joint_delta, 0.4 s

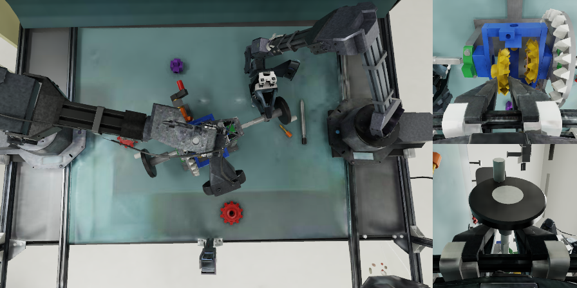R joints -37 44 15 53 117 114, 38 -170 92, -99 -12 12, 12 1 99, 23. L joints -10 25 -16 13 82 57, -35 -6 152, 21 -3 -98, -34 94 -10, 13. Camera -161 -10 797, 16 -2 -99, -2 -100 2

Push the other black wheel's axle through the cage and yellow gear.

R500500500500500500497 L497514518504479493487
